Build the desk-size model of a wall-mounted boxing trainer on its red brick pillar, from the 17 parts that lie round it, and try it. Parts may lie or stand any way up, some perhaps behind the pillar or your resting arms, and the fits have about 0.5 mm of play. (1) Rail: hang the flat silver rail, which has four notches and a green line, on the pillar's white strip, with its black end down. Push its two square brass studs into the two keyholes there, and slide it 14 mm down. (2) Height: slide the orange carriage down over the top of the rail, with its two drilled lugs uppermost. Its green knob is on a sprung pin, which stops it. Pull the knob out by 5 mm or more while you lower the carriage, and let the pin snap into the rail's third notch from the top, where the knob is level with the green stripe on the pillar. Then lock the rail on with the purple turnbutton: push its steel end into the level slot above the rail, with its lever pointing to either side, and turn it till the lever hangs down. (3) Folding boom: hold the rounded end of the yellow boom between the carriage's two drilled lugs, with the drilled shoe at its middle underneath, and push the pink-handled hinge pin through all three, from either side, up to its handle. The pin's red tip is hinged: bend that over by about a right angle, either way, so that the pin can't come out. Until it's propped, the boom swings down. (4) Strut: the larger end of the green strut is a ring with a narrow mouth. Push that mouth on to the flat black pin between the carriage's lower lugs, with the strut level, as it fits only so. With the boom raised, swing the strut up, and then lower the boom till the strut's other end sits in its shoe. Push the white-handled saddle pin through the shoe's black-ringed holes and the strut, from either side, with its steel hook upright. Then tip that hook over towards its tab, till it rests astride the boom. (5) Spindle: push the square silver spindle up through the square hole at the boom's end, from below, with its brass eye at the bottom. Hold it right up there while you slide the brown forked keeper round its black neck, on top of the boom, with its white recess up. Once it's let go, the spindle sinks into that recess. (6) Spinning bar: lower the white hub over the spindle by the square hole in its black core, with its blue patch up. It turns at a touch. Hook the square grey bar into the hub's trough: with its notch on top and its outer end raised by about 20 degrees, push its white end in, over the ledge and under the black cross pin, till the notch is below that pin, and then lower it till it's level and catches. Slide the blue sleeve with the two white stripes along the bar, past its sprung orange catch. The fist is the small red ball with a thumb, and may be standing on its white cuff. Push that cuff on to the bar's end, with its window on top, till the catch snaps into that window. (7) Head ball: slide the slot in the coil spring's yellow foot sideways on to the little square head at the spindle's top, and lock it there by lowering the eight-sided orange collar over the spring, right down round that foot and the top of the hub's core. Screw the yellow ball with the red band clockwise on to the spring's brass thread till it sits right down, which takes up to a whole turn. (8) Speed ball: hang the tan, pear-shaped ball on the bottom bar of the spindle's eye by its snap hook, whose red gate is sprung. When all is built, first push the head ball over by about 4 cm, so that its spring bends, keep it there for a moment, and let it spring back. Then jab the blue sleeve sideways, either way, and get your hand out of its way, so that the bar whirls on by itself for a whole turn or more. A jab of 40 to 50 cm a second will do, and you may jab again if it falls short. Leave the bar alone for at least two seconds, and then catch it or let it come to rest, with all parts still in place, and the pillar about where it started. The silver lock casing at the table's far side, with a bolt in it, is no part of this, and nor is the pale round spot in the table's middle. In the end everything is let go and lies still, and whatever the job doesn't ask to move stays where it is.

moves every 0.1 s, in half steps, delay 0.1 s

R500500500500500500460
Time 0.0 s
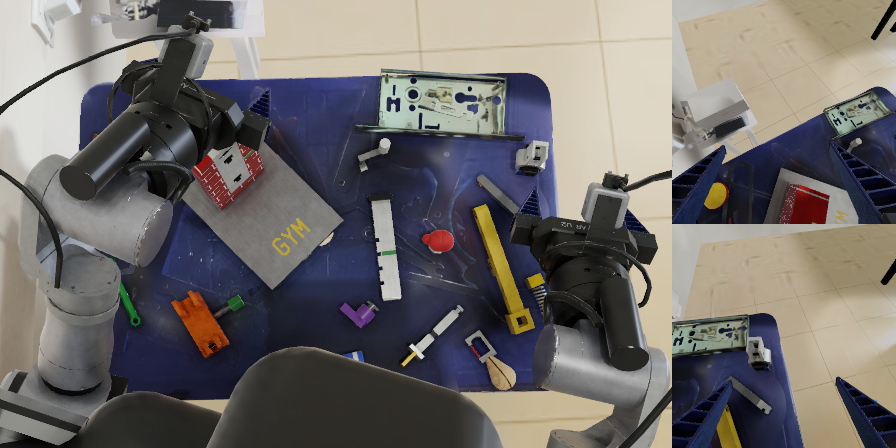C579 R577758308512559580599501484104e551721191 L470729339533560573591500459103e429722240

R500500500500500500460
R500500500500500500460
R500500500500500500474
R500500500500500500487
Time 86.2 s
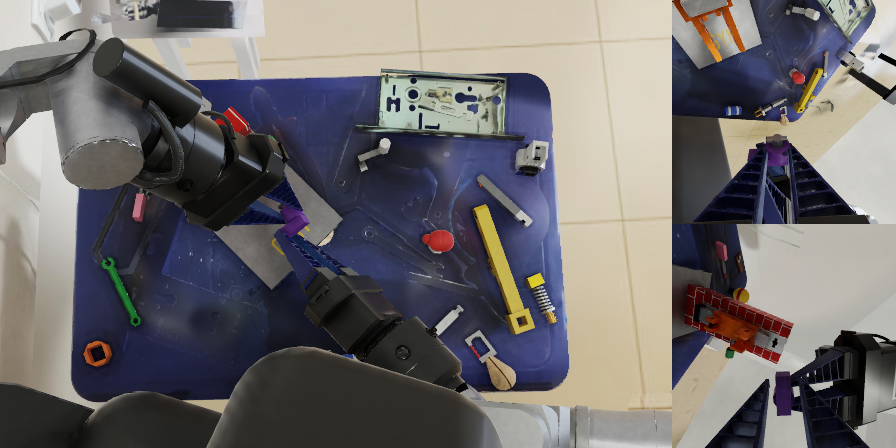C579 R485729290430522568460409488031e594692229 L489728296553584490575459552022e391654283

R500502500500500500469
R500500500500500500484
R500500500500500500488
R500500500500500500488
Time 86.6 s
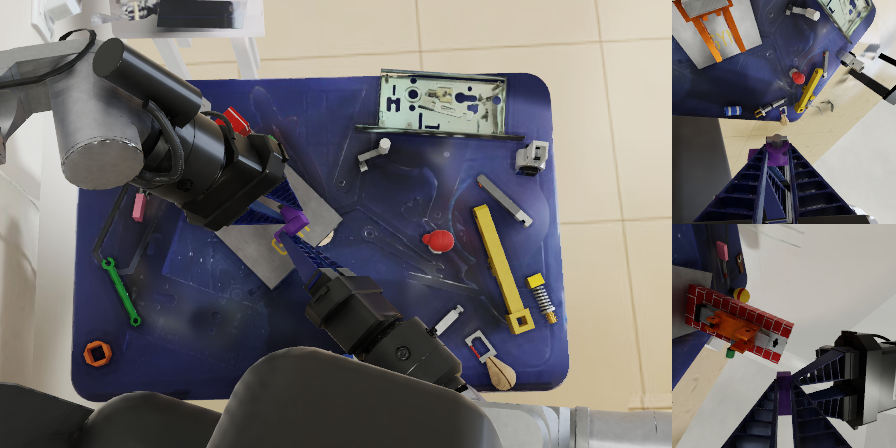C579 R486729290430522568460409488014e594693228 L489728296553584490575459552022e391654283

R500500500500500500488
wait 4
L500500500500502500514
L500500500500502500514
L500500502500500500511
hold
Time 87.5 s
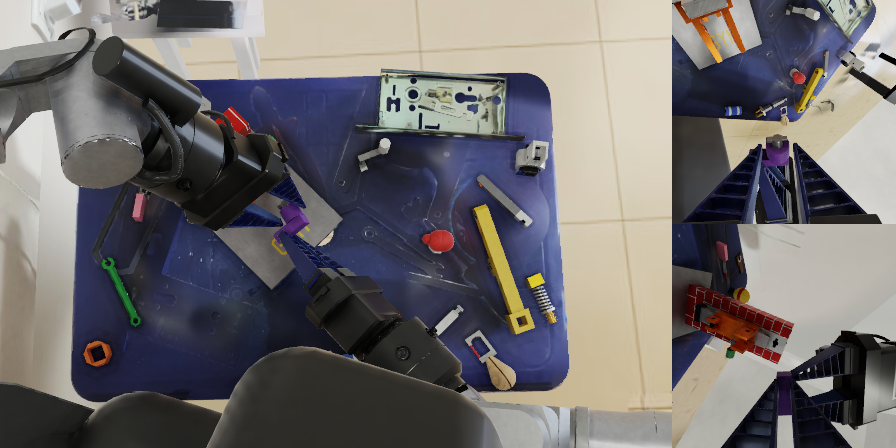C579 R486729290430522568460409488014e594693228 L489728296553584490575459552033e391654283

hold
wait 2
L496494499
L492486500
R503498497 L476468510
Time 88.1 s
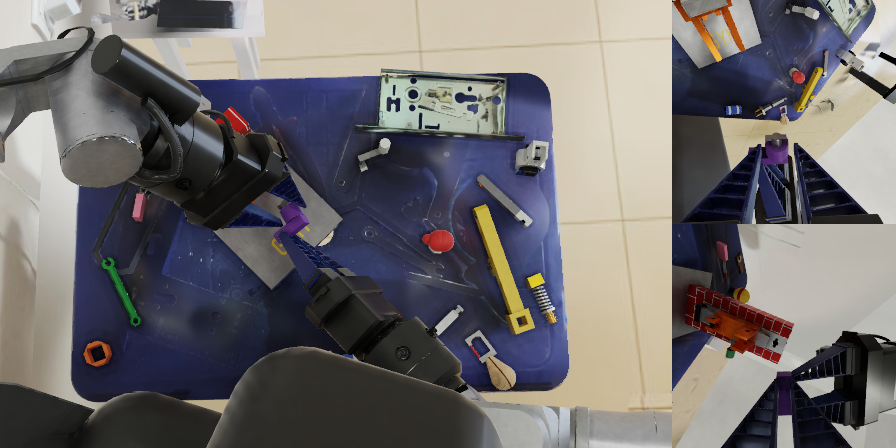C579 R486729290430522568460409488014e594693228 L489727296553584490575459552034e391654282

R505498495 L462450515504502501500
R503498495 L473462516
R498502498499498506490 L472484529511504504500
R495506503497494513490 L460494548518506506500
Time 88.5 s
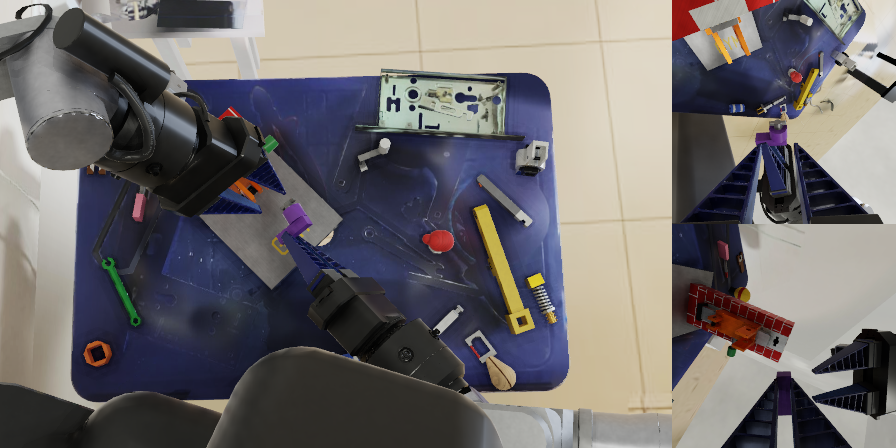C579 R486729289430522568461409488014e595692228 L483720299552585492576458549034e388648279

R498510509497494513490 L454492560522506505500
R500506508 L473496535513504503500
R492510512497498507490 L473508533512504506500
R482510519493494516490 L461518546516508507500
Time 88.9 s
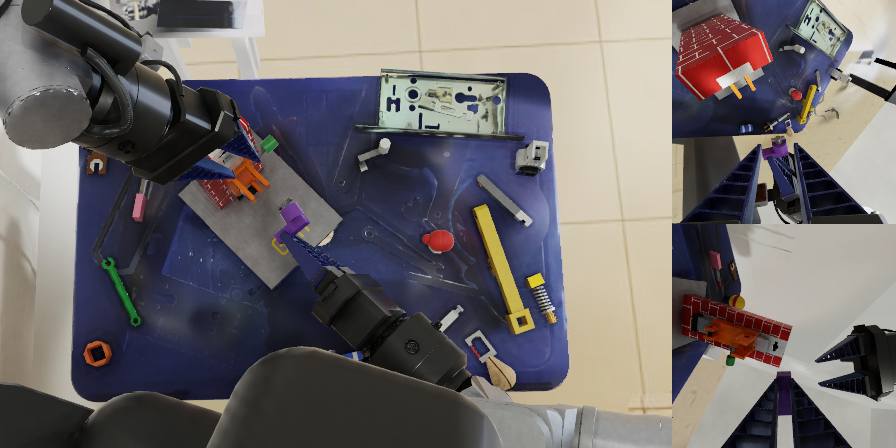C579 R485731290426517565469406489014e594694226 L476719308549587500580455540034e386646277

R483516524494492518490 L453520556518506508500
R491512516498496509490 L469514534512502506500
R491512516498494509490 L472518531512504506500
R482512519493490516490 L463530543516506507500
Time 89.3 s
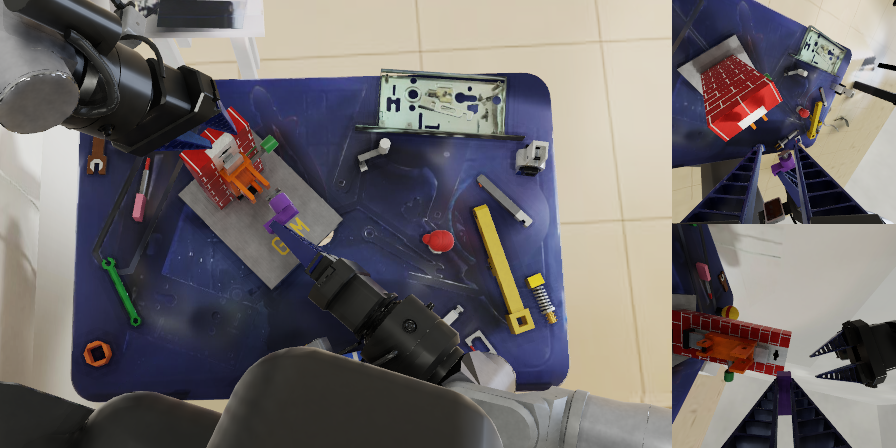C579 R482733293421512560480402492014e591696228 L470722317545589508584454530034e385646276

R483518526495492515490 L456536551516506509500
R489512513498494509490 L472522529510504506500
R489514513497494507490 L479526523507502505500
R483510516494492512490 L474536531510504506500
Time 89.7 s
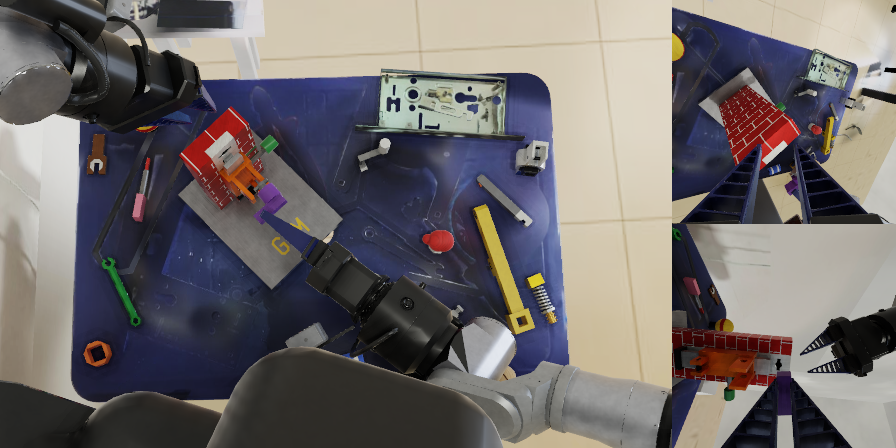C579 R479735297417505555491401496014e587697233 L463727325542590515587456522034e385647276

R484514518496492509490 L474538529510504506500
R487510515497494507490 L479530523507504505500e498522500
R490508509499496504490 L483524514505502503500e498520498
R488504511499496504490 L492510508
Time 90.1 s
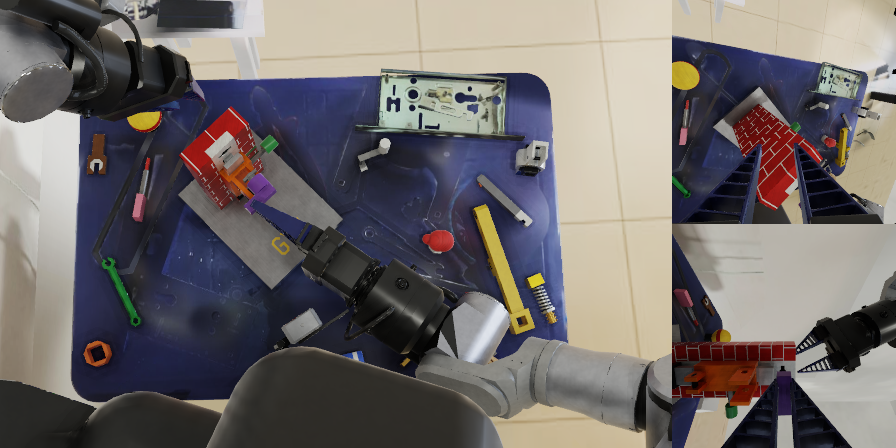C579 R476737300414501551498400500014e583697239 L458733331539590520589458516034e385650276

R487504513 L498502500
R487500513 L500500500
R488500509
R490500509
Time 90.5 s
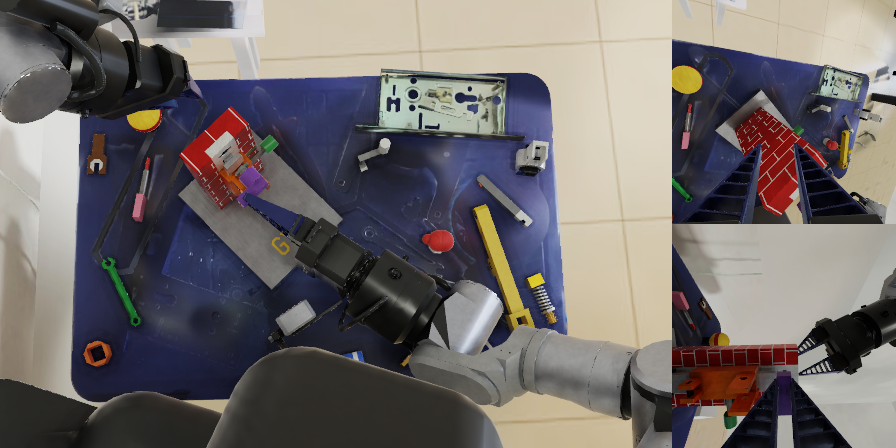C579 R473738302413500550500400500014e580697241 L458734332539590521589458516034e385651276

R492498510
R490498510
R491498512500498502490
R494498510
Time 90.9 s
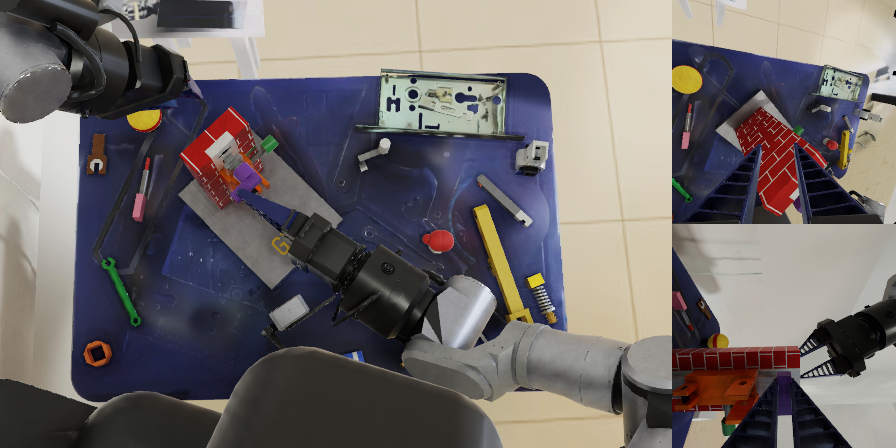C579 R471738304413500550500400500014e578698242 L458734332539590520589458516034e385651276

Re499506494
Re502506491
hold
hold
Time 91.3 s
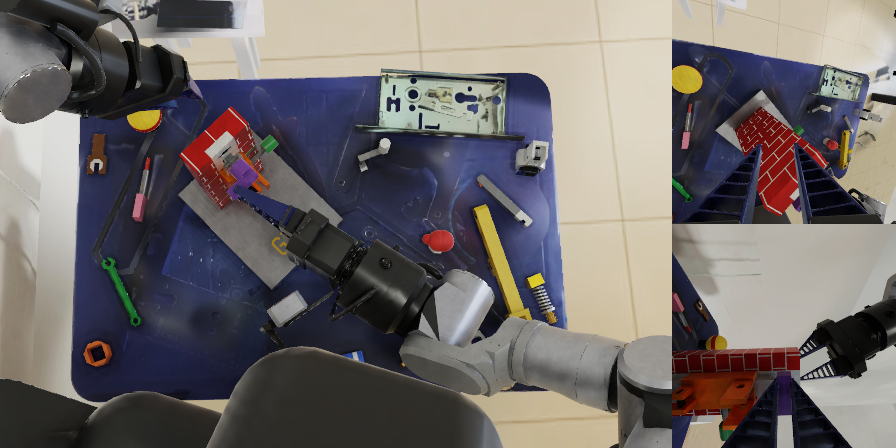C579 R471738305413500549500400500014e577698242 L458734332539590520589458516034e385651276

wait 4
R498498502
R495498507
R490498509
R491498506
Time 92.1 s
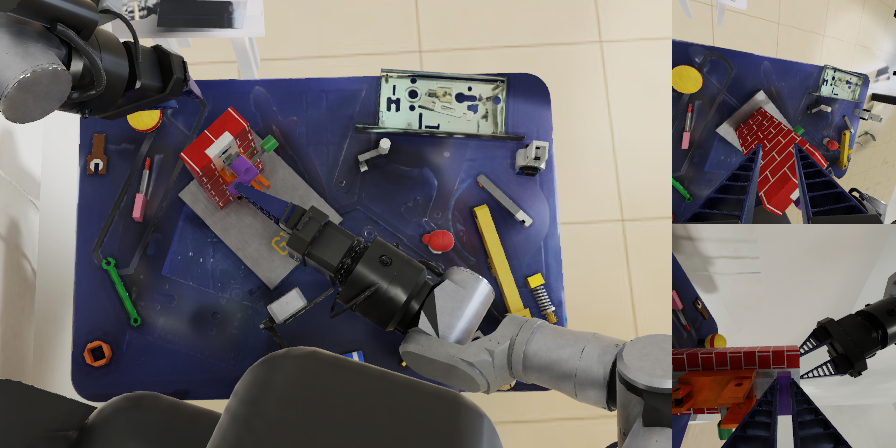C579 R470738306413500549500400500014e577698243 L458734332539590520589458516034e385651276

R495500503
R495500503
R495500503
R495500503
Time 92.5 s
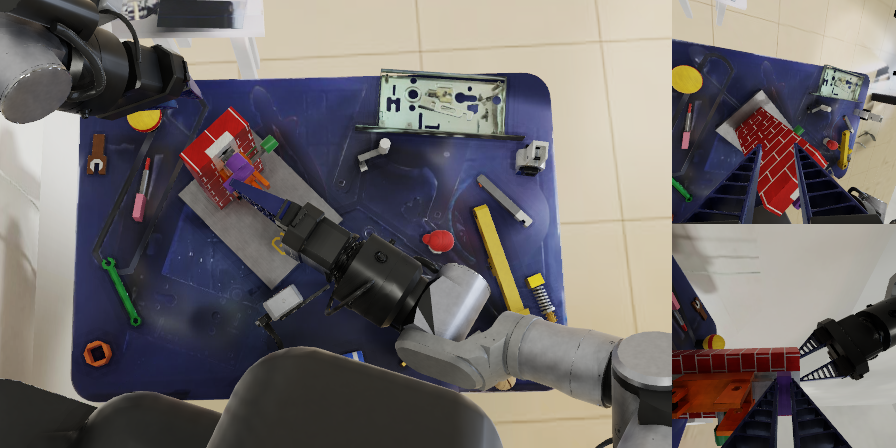C579 R469738307413500549500400500014e575698243 L458734332539590520589458516034e385651276

R491500506
R490498509
R492498508
R495500503
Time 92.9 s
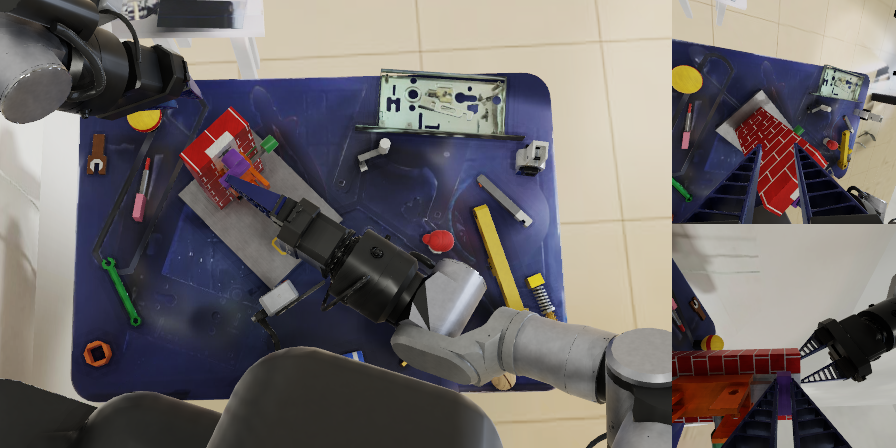C579 R468738308413500549500400500014e574699244 L458734332539590520589458516034e385651276

R495500503
R495500503
R497498503
hold
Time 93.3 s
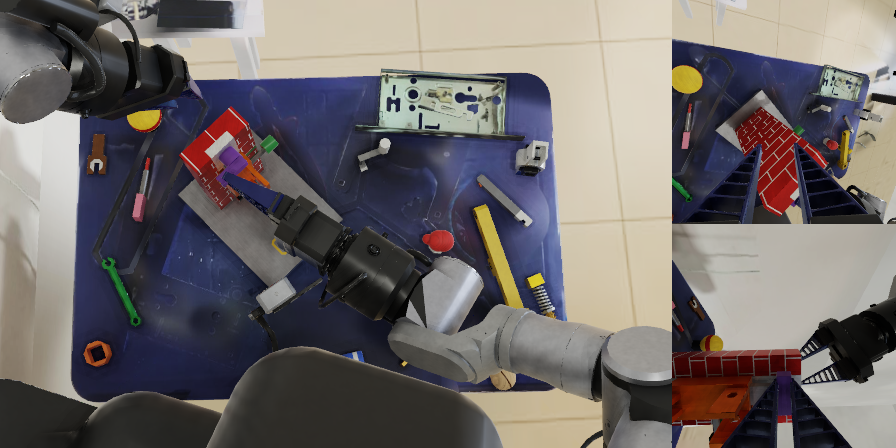C579 R467738308413500549500400500014e573699245 L458734332539590520589458516034e385651276

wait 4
R500500500
hold
hold
hold
R500502500505500495490
R500504500510500490490
R500504500516500482490
R500506500523500476490
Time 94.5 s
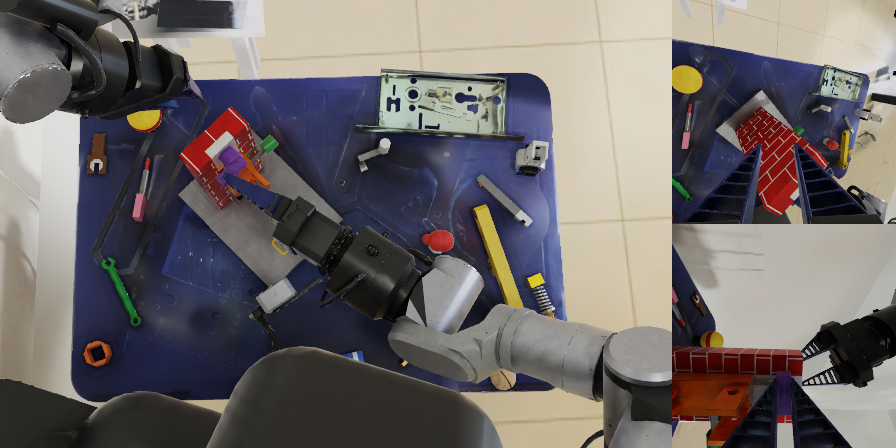C579 R467738308413502549494400494014e574699244 L458734332539590520589458516034e385651276

R500506502526500478490
R500506502524500478490
R500506502525500476490
R502506502523502476490
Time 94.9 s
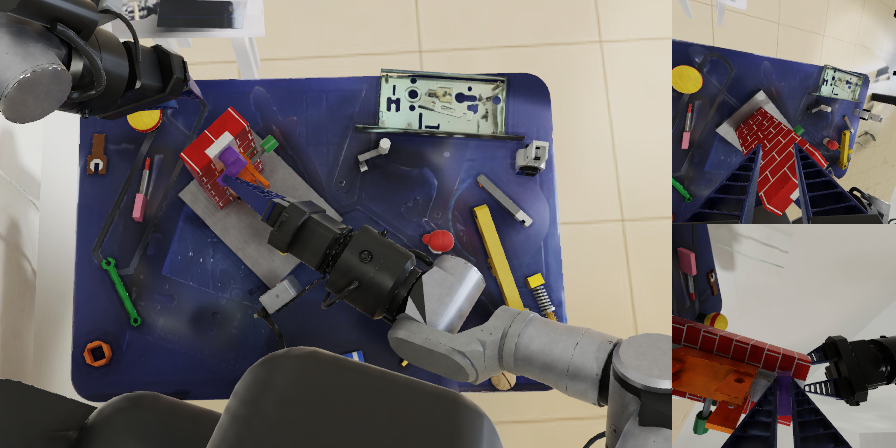C579 R467740309414509550476406474014e575699243 L458734332539590520589458516034e385651276

R503506503523502476490
R503504503523500476490
R503504503523500476490
R503504503523500476490
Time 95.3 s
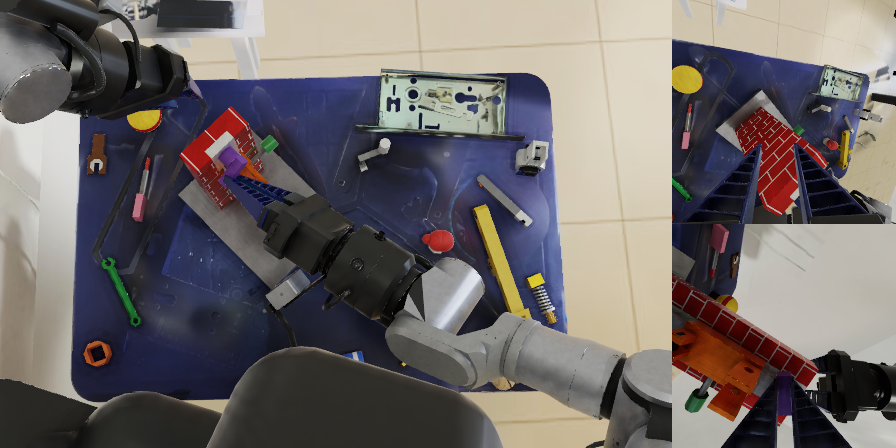C579 R468741309416515552459419457014e576702239 L458734332539590520589458516034e385651276

R503504503523500476490
R503504503524502478490
R503504503524502478490
R505502505523500476490
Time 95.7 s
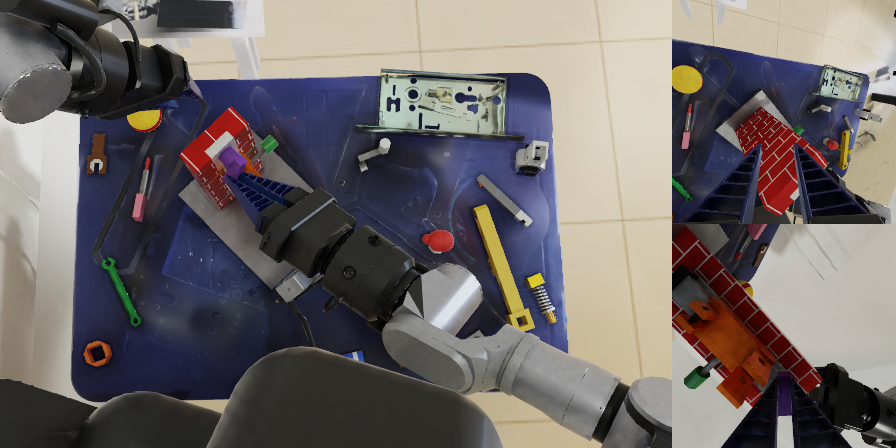C579 R469743310420520556445439443014e575707232 L458734332539590520589458516034e385651276

R505502505523500476490e479534452
R503502505524502478490
R503502505524502478490
R505502505525500476490
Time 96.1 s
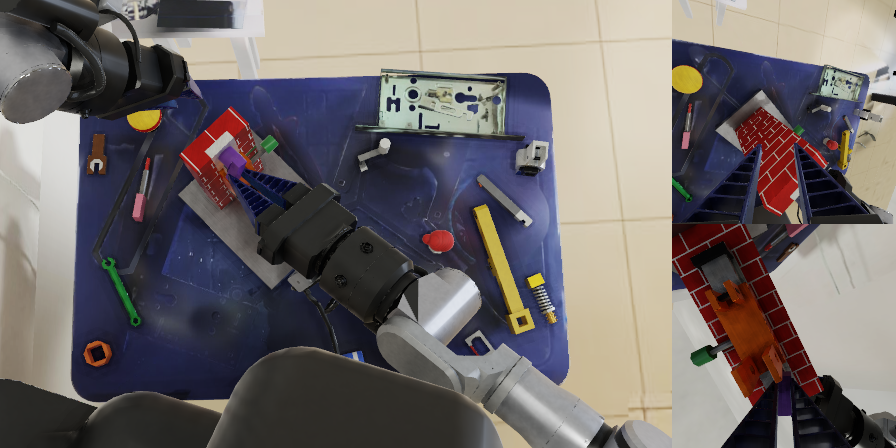C579 R470743311424524560436462434014e571714222 L458734332539590520589458516034e385651276

R505500505525500476490e469522462
R505500505526502478490e469522462
R505500505524502478490
R505500505525500476490
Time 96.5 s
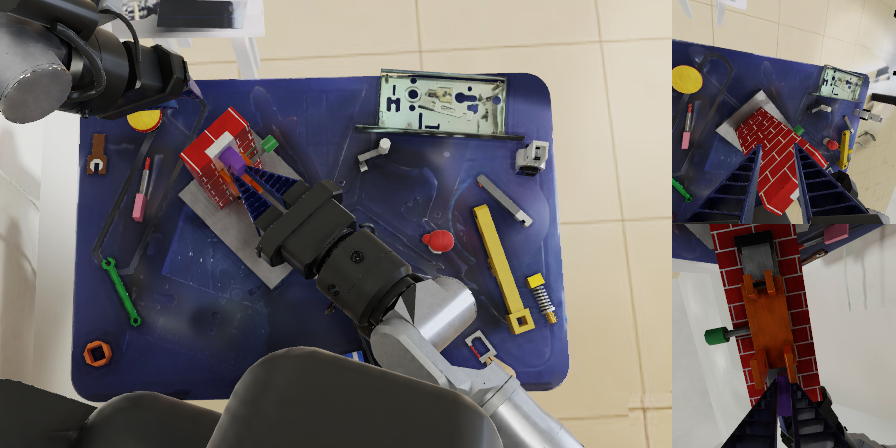C579 R471744312429526565431488429014e565717215 L458734332539590520589458516034e385651276

R503498503513500487490
hold
hold
hold
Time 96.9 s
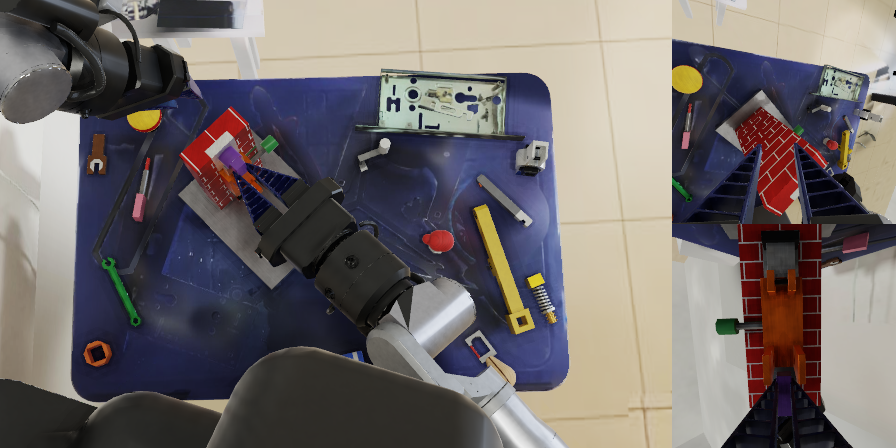C579 R471744313431526567430500428014e564718213 L458734332539590520589458516034e385651276

hold
R500498500500500500524
R500498500500500500524
R500500498500500500517
hold
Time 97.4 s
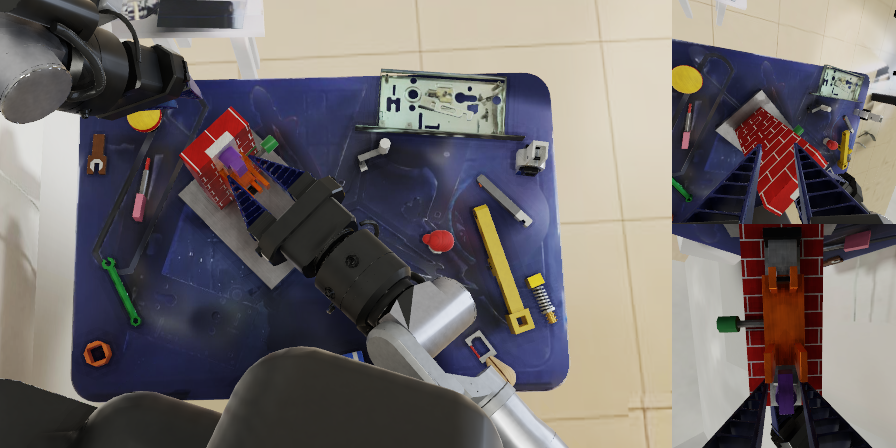C579 R471743313431526567430500428035e563719213 L458734332539590520589458516034e385651276

hold
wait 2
R505500493
R511496487
R533494474497502505500
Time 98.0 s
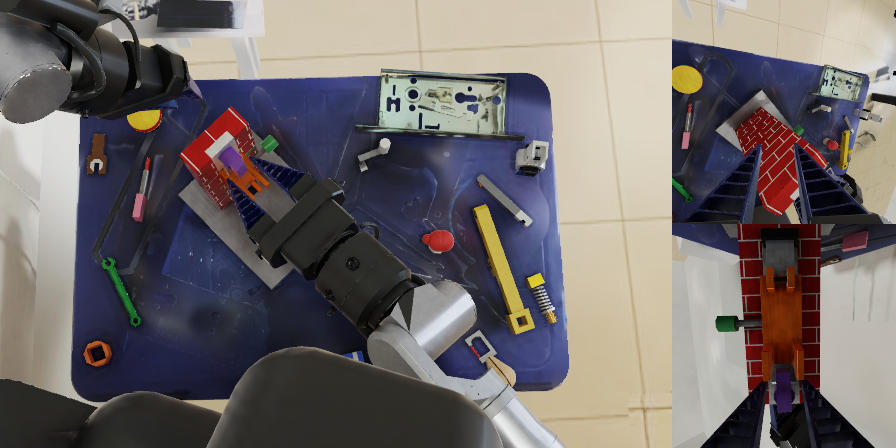C579 R472743312431526567430500428037e564718212 L458734332539590520589458516034e385651276

R551488462495504507500
R536494469495504505500
R528502487489508517500
R534510494483514526500
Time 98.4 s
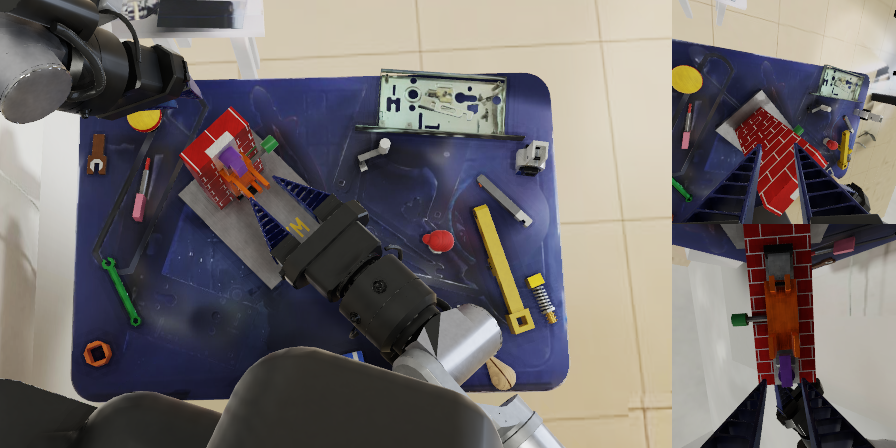C579 R479742306431524568428493431037e570717205 L458734332539590520589458516034e385651276

R537522492482514527500
R535520490480514529500
R536522494482516527500
R534520494484516528500
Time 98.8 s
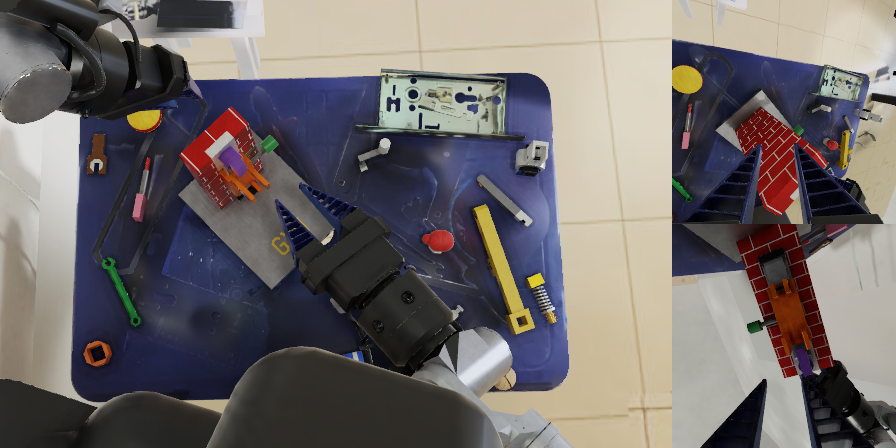C579 R487744305434519573425468441037e576714204 L458734332539590520589458516034e385651276

R535522490482516529500
R535522492483516526500
R533520492483518526500
R535522490482518527500
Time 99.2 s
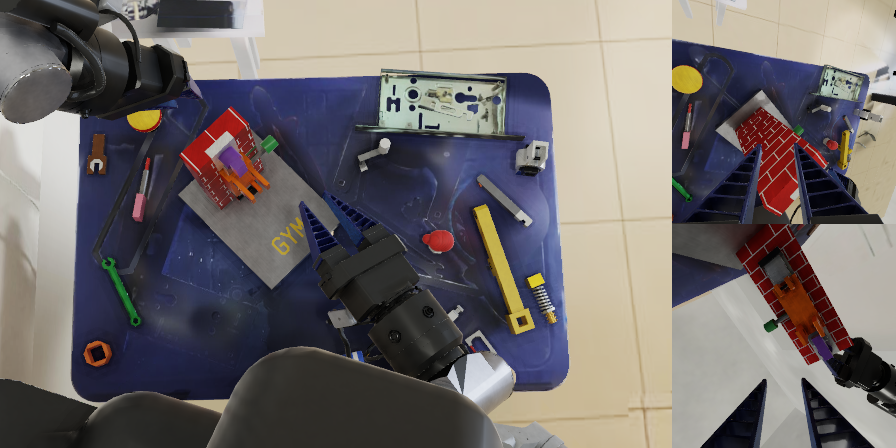C579 R494747304440514579428446456037e578713203 L458734332539590520589458516034e385651276

R535520490482520529500
R535520492484520528500
R533520492484518528500
R533520492482518529500
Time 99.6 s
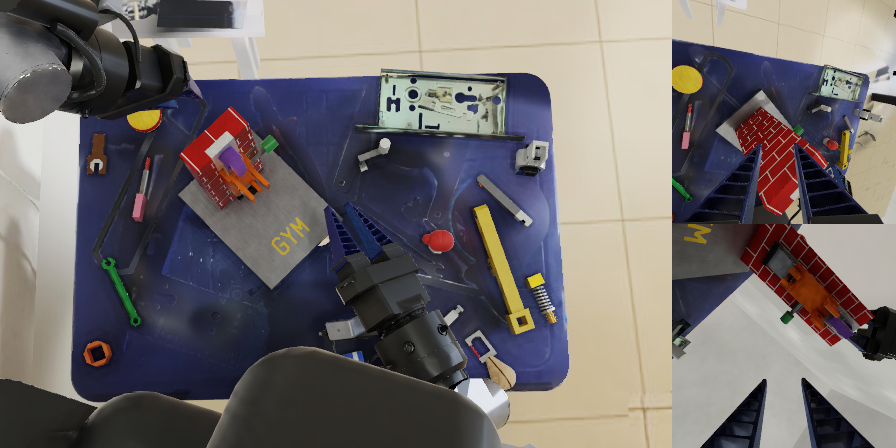C579 R501750302449512585438427473037e577714199 L458734332539590520589458516034e385651276

R531520491482520529500
R533516492484520528500
R534514494484520528500
R534514494484520528500
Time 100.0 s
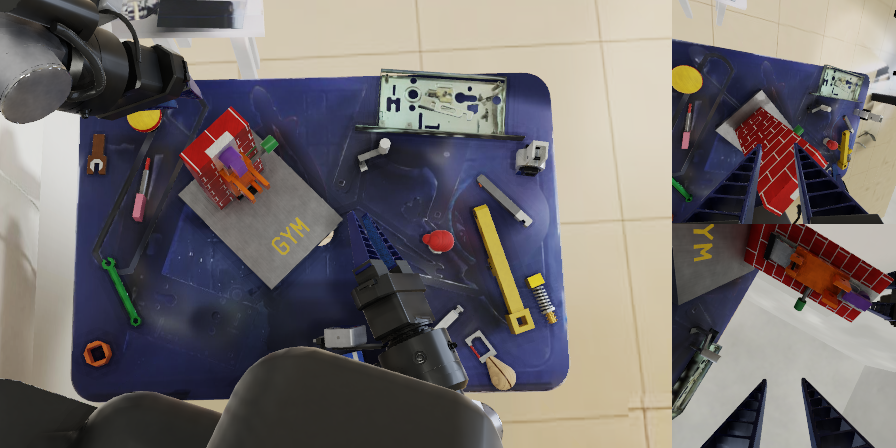C579 R508754301459514590453412492037e575715194 L458734332539590520589458516034e385651276

R533514492484520528500
R533514492484520528500
R533514492484520530500
R533514492484520530500
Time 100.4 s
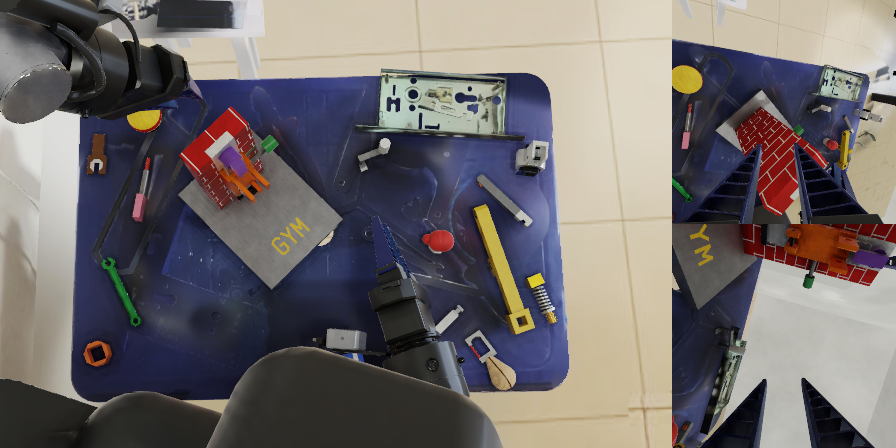C579 R514757299469517593473404508037e573715189 L458734332539590520589458516034e385651276

R533514492484520528500
R531514493484518528500
R531514491482518529500
R531514491482518529500
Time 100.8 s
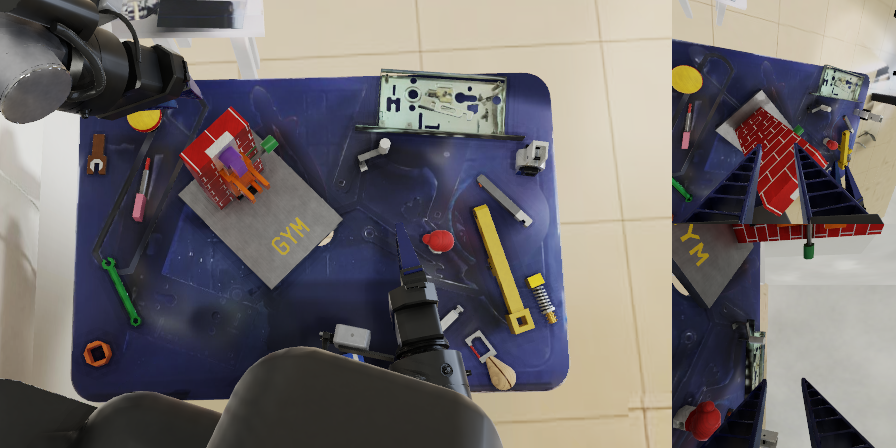C579 R521760297477523595496403523037e571714184 L458734332539590520589458516034e385651276

R531512491484518530500e505494487
R533514490484518530500e510492490
R530516489482516529500
R533514490482516529500
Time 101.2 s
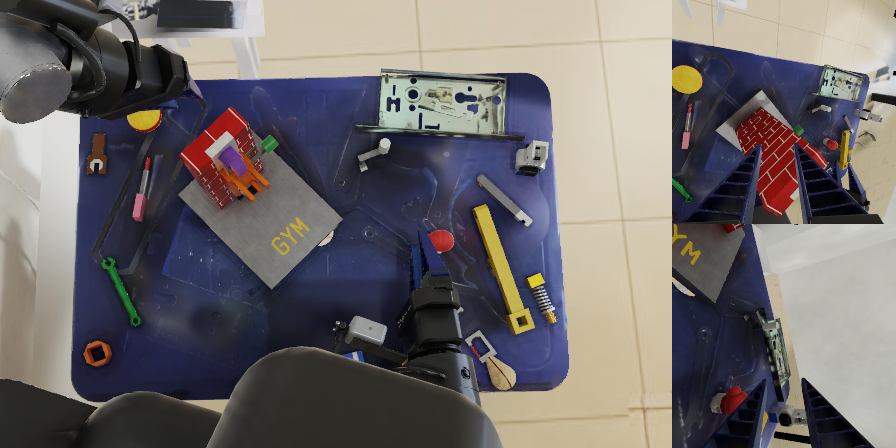C579 R527764295484531594521409534037e572713180 L458734332539590520589458516034e385651276

R533512490484516528500
R532514489484516528500
R532516489482516531500
R535514490482516531500
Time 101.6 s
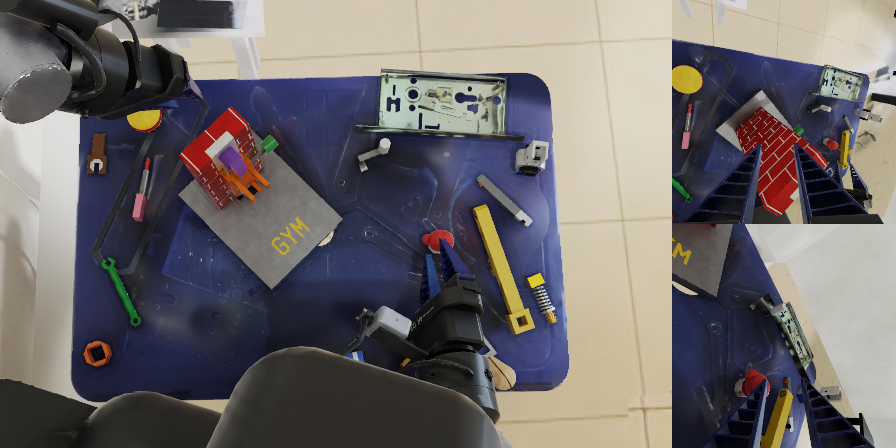C579 R533767292486541590545421542037e575711179 L458734332539590520589458516034e385651276

R535512490484514528500
R535512490484514528500
R535512490484514528500
R535512492484514528500
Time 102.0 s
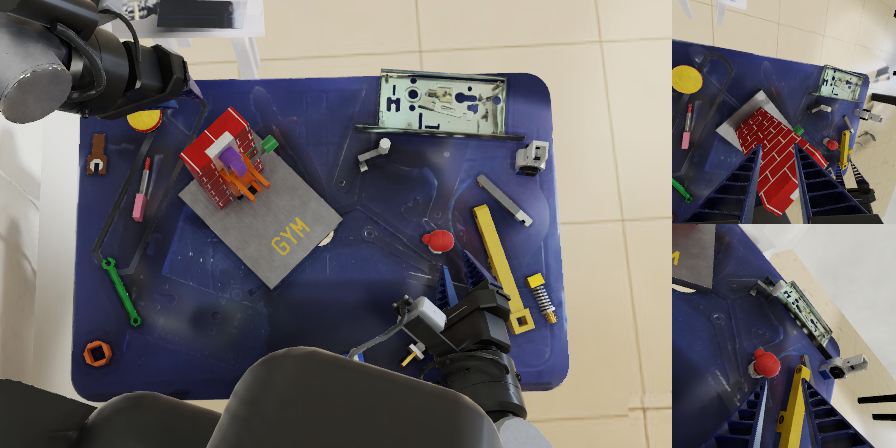C579 R540771289486549586566440545037e581707179 L458734332539590520589458516034e385651276

R535512490482514531500
R537510490484512530500
R539510491484512528500
R540514489482514529500
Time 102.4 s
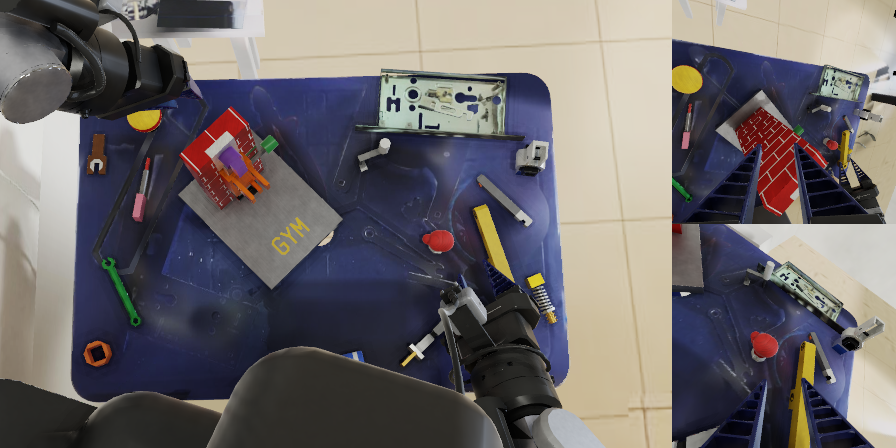C579 R547774286481557580582464544037e589701180 L458734332539590520589458516034e385651276

R541512491485514526500
R539510489486512522500
R531508493489508515500
R526506496492506512500
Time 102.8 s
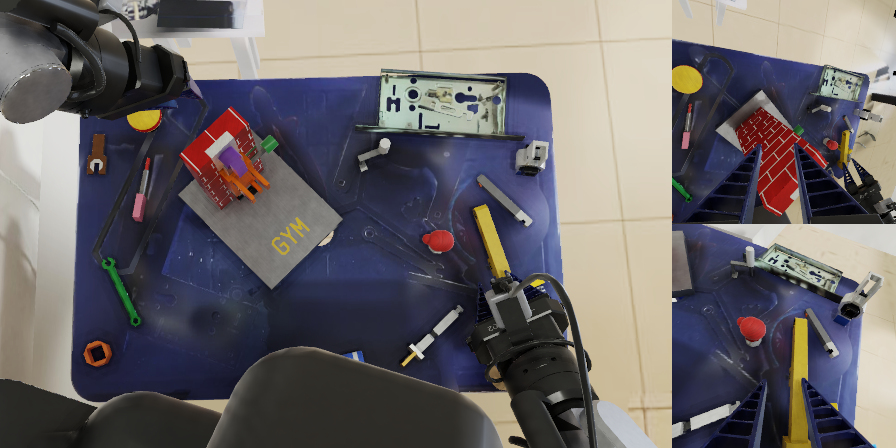C579 R553776284477561576591486539037e596695182 L458734332539590520589458516034e385651276

R521506493492506510500
R519506494494506508500
R515506494495504507500
R517506494494506508500
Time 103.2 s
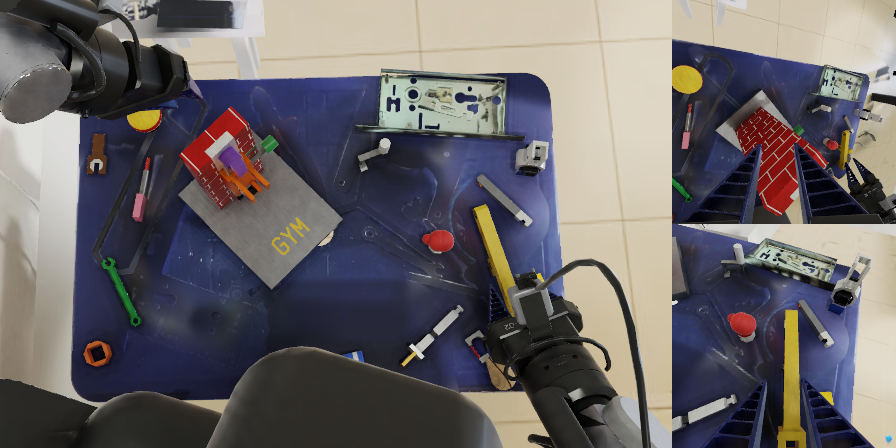C579 R557777283475563574593494536037e599692184 L458734332539590520589458516034e385651276

R517506494493506506500
R513504495495504505500
R510504498
R506504499
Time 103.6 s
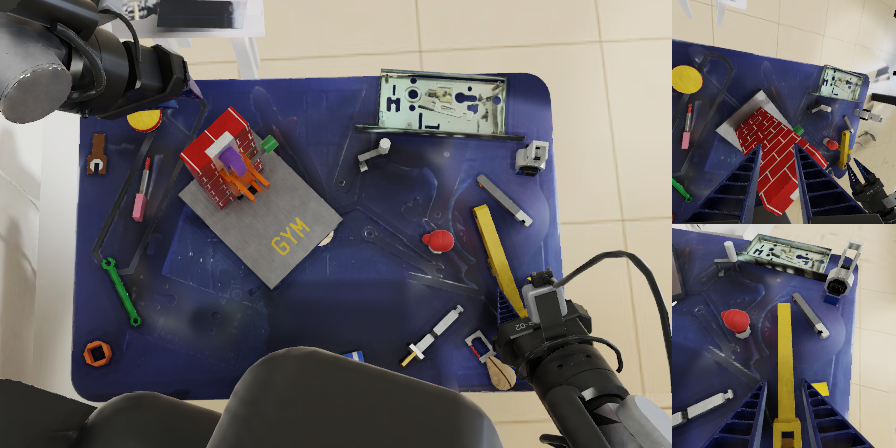C579 R559778282475564572594500533037e601689185 L458734332539590520589458516034e385651276

R504502499
R503502497
R503504497
R502502500
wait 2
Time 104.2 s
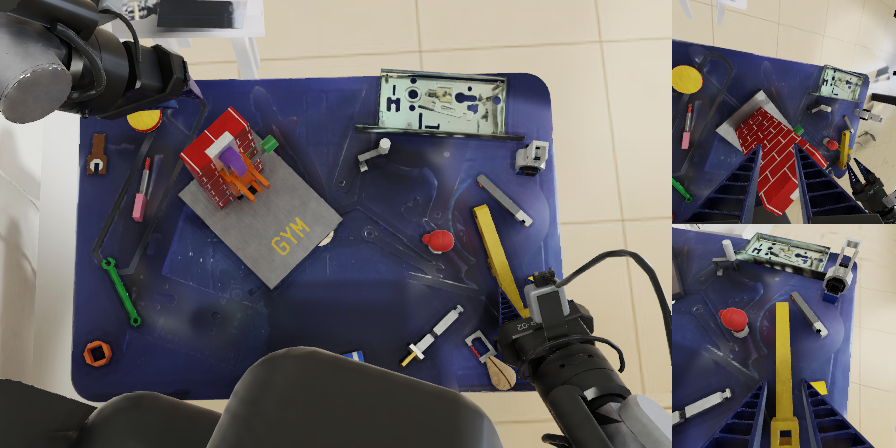C579 R560778282475565572594500533037e601690185 L458734332539590520589458516034e385651276

hold
R496512509
R492522520
R490526527
R491522525
R492518520502500502500
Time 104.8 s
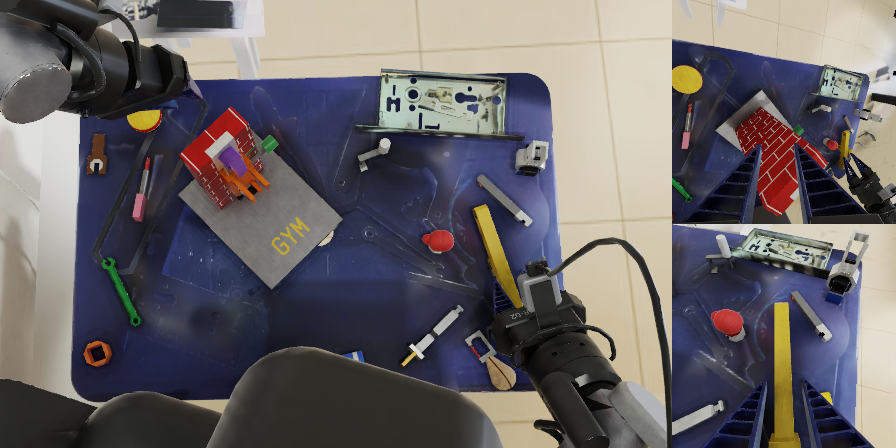C579 R559782286475565572595500533037e599693189 L458734332539590520589458516034e385651276

R493516516
R496510509
R496506509
R496508511
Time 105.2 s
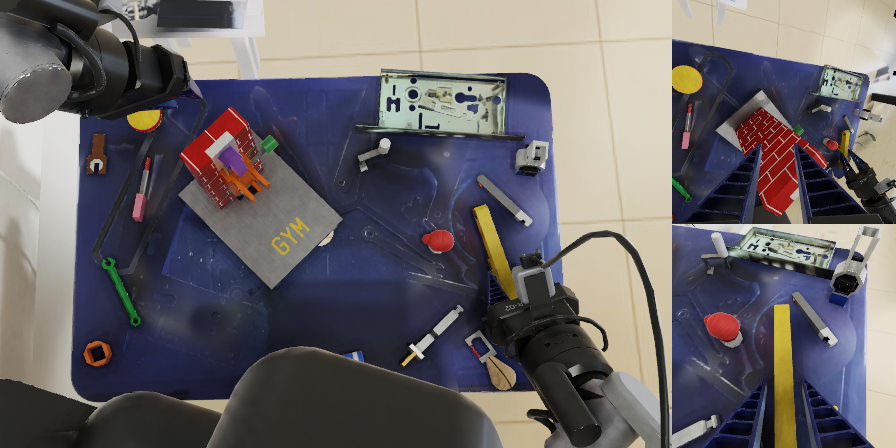C579 R558785288475564572595501532037e597696191 L458734332539590520589458516034e385651276

R496508511
R494508512
R494510512
R496506509
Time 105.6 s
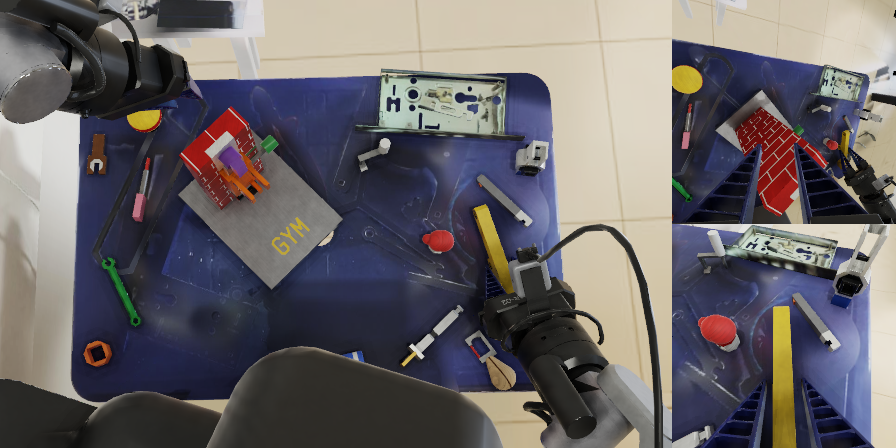C579 R557787290475564573595500532037e597698193 L458734332539590520589458516034e385651276

R498502502
R498500500
hold
hold
R498500500500500500464
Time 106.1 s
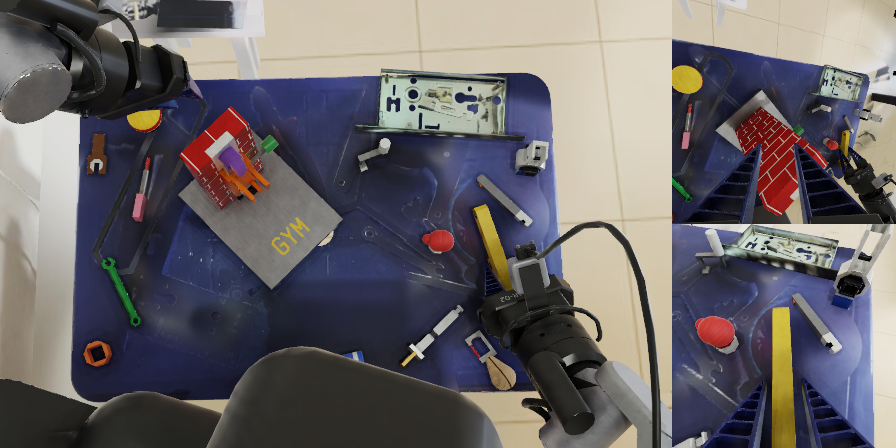C579 R557787291475564573595500532037e596698194 L458734332539590520589458516034e385651276

R498500500500500500464
R498500500500500500479
R500500500500500500483
R500500500500500500483
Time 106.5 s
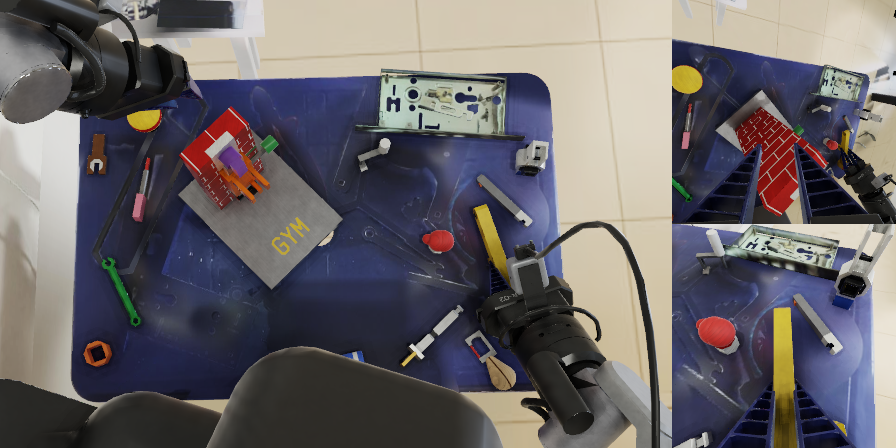C579 R557787291475564573595500533018e596698194 L458734332539590520589458516034e385651276

R500500500500500500483
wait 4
R500486500
R500472500
R478448501498496498490
R459430501493492495490
R422426501490484494490
